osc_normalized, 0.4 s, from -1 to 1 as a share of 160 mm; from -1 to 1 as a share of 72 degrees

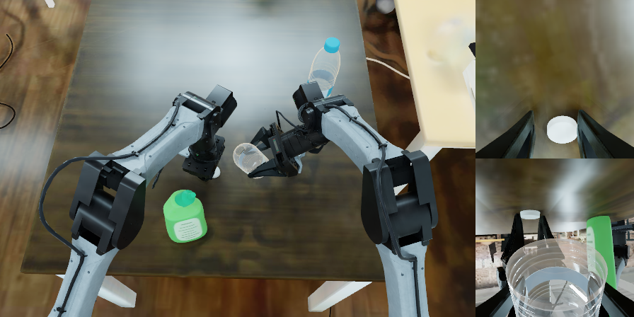R 400 -22 83, -25 86 -45, -96 -27 4, 55. L 411 81 15, -2 -1 -100, 95 -30 -2, 41. Camera 2 1 883, 45 1 -89, 3 -100 1

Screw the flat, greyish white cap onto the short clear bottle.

[0.005, 0.000, 0.003, 0.000, 0.000, 0.000, 0.01, 0.008, -0.045, 0.007, -0.002, -0.003, 0.000, 0.00]
